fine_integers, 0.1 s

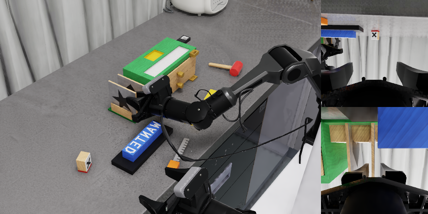R 455 85 88, 98 6 -18, -6 100 0, 22. L 184 303 105, 99 2 -14, -2 100 -3, 89. Camera -188 752 806, 49 -60 -63, -78 -63 0
45485,8489,8784,-497,17480,457,2242,18356,30330,10507,-409,17072,-101,8860

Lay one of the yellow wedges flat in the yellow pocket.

43672,8118,8826,-479,17567,428,2262,18358,30323,10519,-413,17065,-110,8860
